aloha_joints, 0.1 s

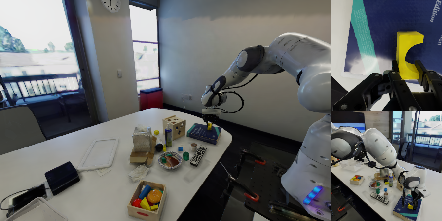R joints -46 64 5 -78 -15 142 37, 520 -482 79, -5 -5 -100, 94 33 -6, 29. Camera 159 533 617, 60 -72 -36, -77 -63 -2
[-0.809, 1.117, 0.088, -1.362, -0.258, 2.474, 0.645, 0.33]

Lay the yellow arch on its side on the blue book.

[-0.804, 1.158, 0.084, -1.321, -0.261, 2.480, 0.646, 0.00]
